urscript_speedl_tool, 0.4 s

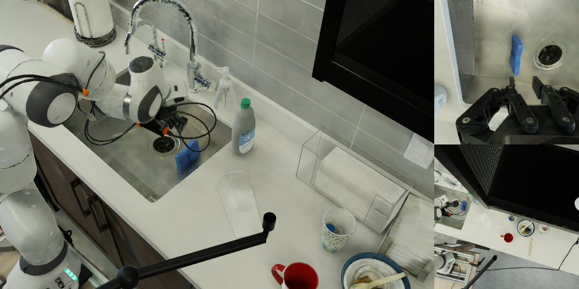R -139 1146 1043, 20 96 18, -82 6 57, 31. Camera 1203, 0 76 65, 100 0 0

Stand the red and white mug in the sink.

speedl(in_tool([0.050, -0.226, -0.149, -0.14, 0.40, -0.64]), a=5)
rq_move(158)
